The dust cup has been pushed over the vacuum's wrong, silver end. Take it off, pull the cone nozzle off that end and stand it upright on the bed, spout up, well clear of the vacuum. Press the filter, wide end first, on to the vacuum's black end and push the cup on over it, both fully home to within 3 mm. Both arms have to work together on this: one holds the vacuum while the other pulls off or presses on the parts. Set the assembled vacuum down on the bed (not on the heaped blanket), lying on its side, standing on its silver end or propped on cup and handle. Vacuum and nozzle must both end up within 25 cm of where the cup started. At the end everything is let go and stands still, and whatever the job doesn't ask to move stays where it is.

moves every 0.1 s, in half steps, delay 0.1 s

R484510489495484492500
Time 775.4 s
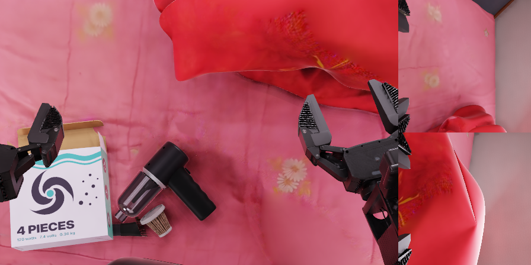C579 R551697310478529593597498524083e582669167 L436692303503556583600504494082e424684182

R467520478488470484500
R452532464481452474500e613476545
R438538456477440467500e633476573
R435540456475434464500
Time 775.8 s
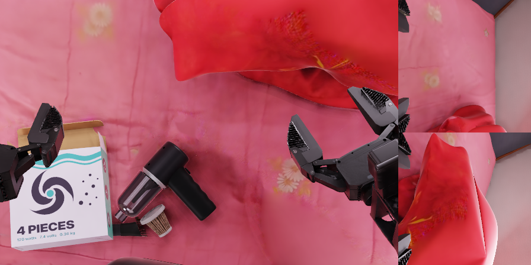C579 R542705303456547577583488554083e597666176 L436692303503556583600504494082e424684182

R433536457476434465500
R430536456477434467500
R429538455477432467500
R432538455476432465500
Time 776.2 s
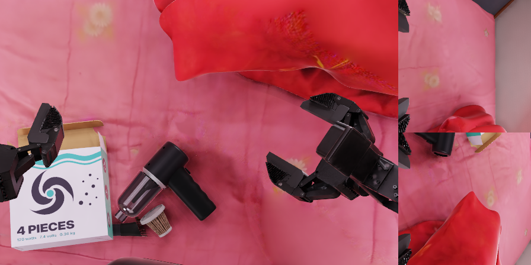C579 R528714292442571540544486589083e615664204 L436692303503556583600504494082e424684182

R434542459476434465500
R443534465481442469500
R452532469483450473500
R467522481488466481500
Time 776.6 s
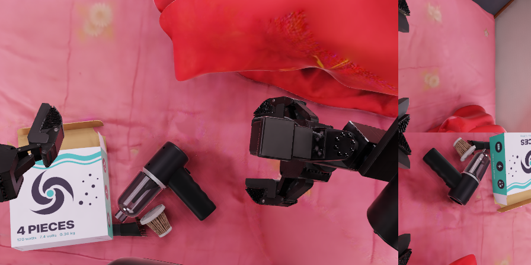C579 R516721284450586504503496600083e615662236 L436692303503556583600504494082e424684182

R475514487493478488500
R490508495497490495500
R496502500
hold
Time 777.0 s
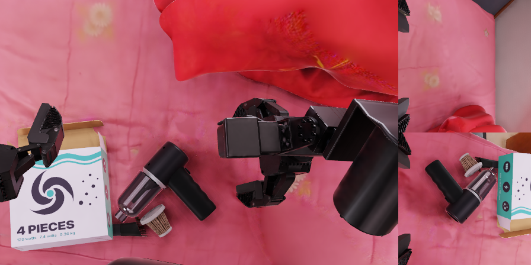C579 R513723282454589497493500600083e611662246 L436692303503556583600504494082e424684182

hold
hold
R490512492501518502473
R481524484500536504473
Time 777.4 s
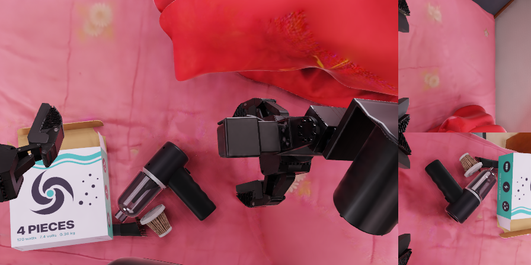C579 R513724283454589501499498600080e608666242 L436692303503556583600504494082e424684182

R465540458498554508476
R458548455499570510486
R454554441496576512500
R457556442496576512500
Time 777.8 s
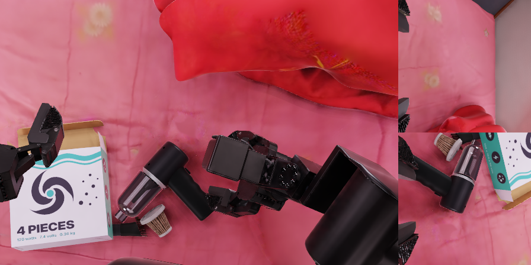C579 R505732278454585525544497590056e593680220 L436692303503556583600504494082e424684182

R456566452495568510500
R455576462495558510500
R469566484496532505500
R481556496496510500500
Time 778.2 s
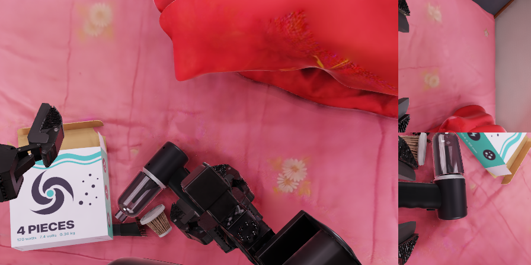C579 R497745271461583540574502567056e574686192 L436692303503556583600504494082e424684182

R492532514
R493520511
R495508508e502504515
R498502504e506504513
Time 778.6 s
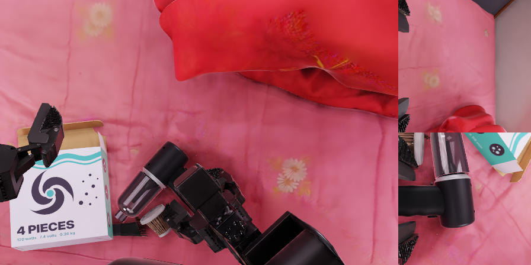C579 R495749273461583540575503566056e571686191 L436692303503556583600504494082e424684182

R503500505
hold
hold
hold
R502500499499500498460
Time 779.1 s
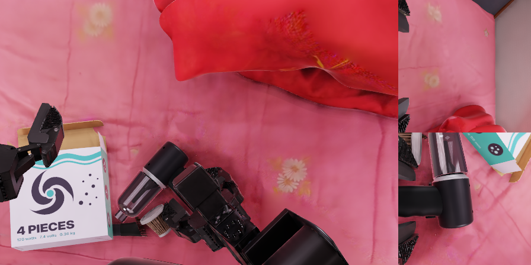C579 R495749274462583541575502566056e571687192 L436692303503556583600504494082e424684182

R502500499499500498460
R498498501500500500460
R497498502501500502460 Le471488495
R497498502501500502460 Le471488495
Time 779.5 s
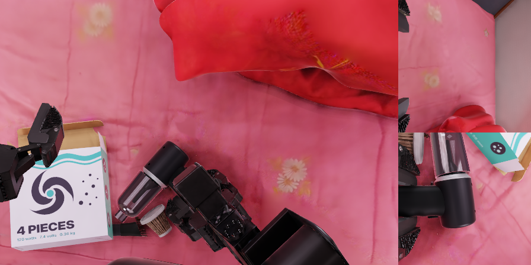C579 R495750274462583541575502566041e571687192 L437691303503555583600504494082e423683181

R499500498500500500460e507500507 L496504498
R502490499487500510490e509504518 L530496488506512499500
R507480507477500519490 L559490477514526496500
R515454517465502531490 L599498455520544495500e412386385
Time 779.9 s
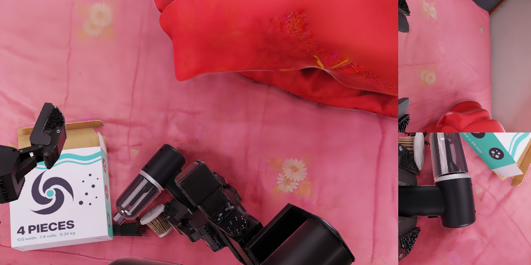C579 R495748272456584532574514566041e572688196 L442689302511550586599504485082e416676174

R514434519454504540490 L621502441524552492500
R531418530455508545490 L635524430522558491500
R546414535458510545490 L632540432522556491500
R582422534452516556490e630470570 L622558438522552491500
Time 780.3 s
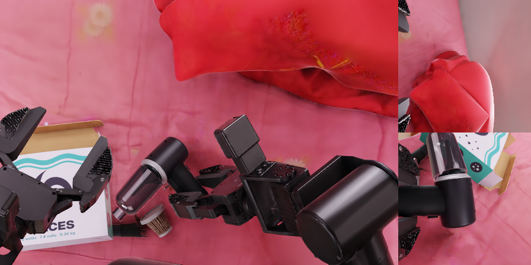C579 R496737271433574507564553555041e580687207 L470691290551528581583509445082e405662162

R613414552449524569490e646452548 L616564444521550489500
R625422568456530565490e638444529 L607570452520546490500
R620456571467530546490e606448514 L602568463522542491500
R568484533479518527490 L591552495515528490500
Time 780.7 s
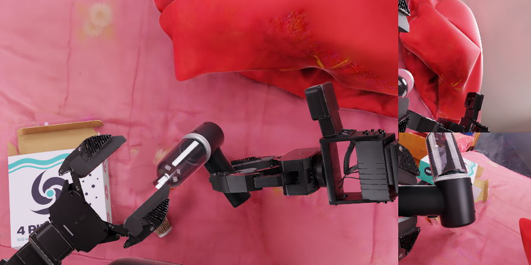C579 R515725280410544503543585529041e597681212 L494704280577515562560516421082e406667169

R536494508487510517490 L582534526509514492500
R515492505495504510490e530480503 L562508544505504492500
R508498505e531480509 L546502544
L524498535500494496500
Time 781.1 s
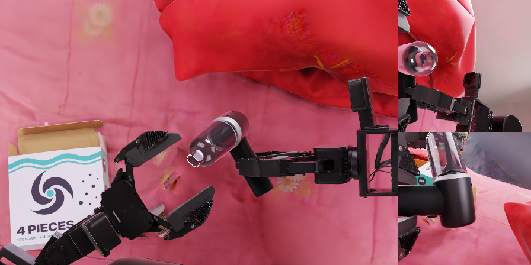C579 R518725281408539504539589524041e603678213 L507708285581511557555518418082e413677176

L513498525500494496500
R499496503 L498500515498494497500
R499494503e511492503 L490498511498496497500
R501496502e511492503 L488498507498496497500
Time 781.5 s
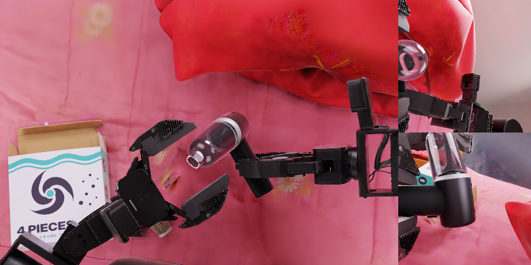C579 R518724281408539504539589524041e604676213 L510708287581512557555518418082e416679179

L487498506500494496500
L487498506500494496500
L487500506497494495500
L490500504
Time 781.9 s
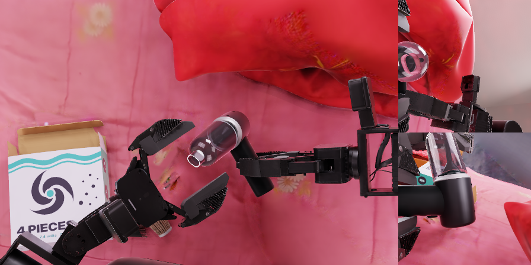C579 R518724281408539504539589524041e605676214 L509708288580511558556518419082e415679179

L494500501
L497498502
hold
hold
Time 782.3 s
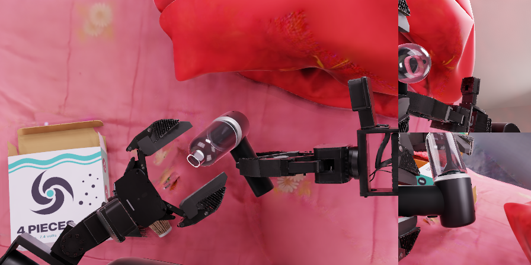C579 R518724281408539504539589524041e605676214 L508708288580510559557517420082e415679179

L498500501500500500460
L498500501500500500460
L498500501500500500460
L500500500500500500460
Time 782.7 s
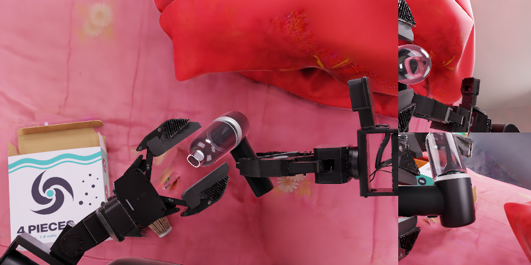C579 R518724281408539504539589524041e605676214 L508708288580510559557517420049e415679179

L500500500500500500460
L500500500500500500460
L491480489500500500460
L479460478
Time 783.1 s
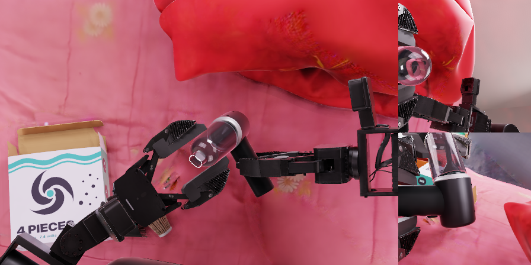C579 R518724281408539504539589524041e605676214 L508707287580511559557516420049e413677177

L467432462
L459416453
L461486479482502521490
L464564511462502540490
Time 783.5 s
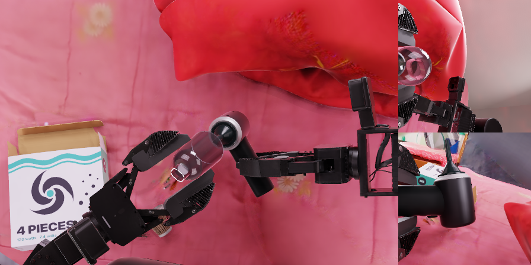C579 R518724281408539504539589524041e605676214 L499701281578524557555514418049e405672177

L472600534458502545490
L484600546463504542490
L490608549461504543490
L491606550463502542490
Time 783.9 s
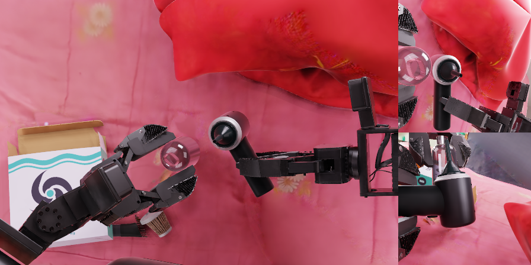C579 R518724281408539504539589524041e605676214 L494722287567560544552505414049e405676191

L498592542474502530490
L502584529482504521490
L502568511490502511490
L502548503
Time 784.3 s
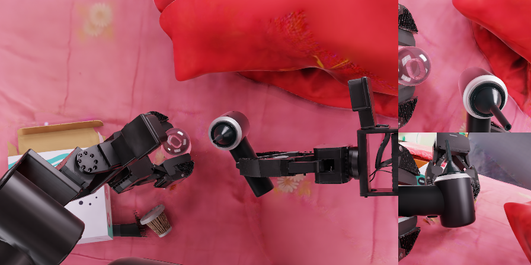C579 R518724281408539504539589524041e605676214 L493739293556576534550501414049e410682208

L503532498
L502524496
L503510498
L502504499
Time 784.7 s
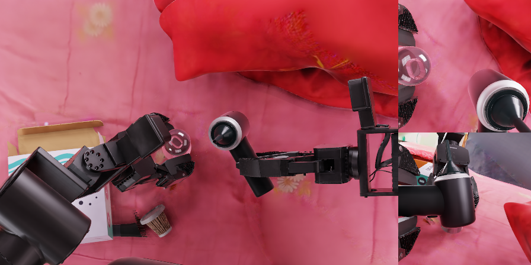C579 R518724281408539504539589524041e605676214 L493743293556576533550501414049e411682208

hold
hold
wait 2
L502500499500502500515
L502500499500500500515
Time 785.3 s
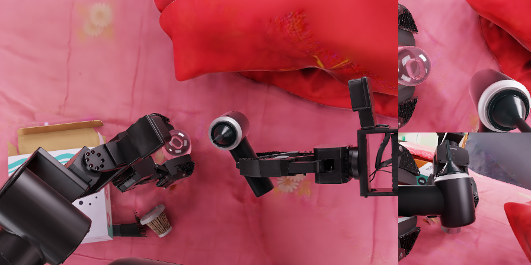C579 R518724281408539504539589524041e605676214 L494744293556576533550501413049e410682208

L488478491500500500514
L476458484500500500507
L473424479507502496500
L479402473514504489500
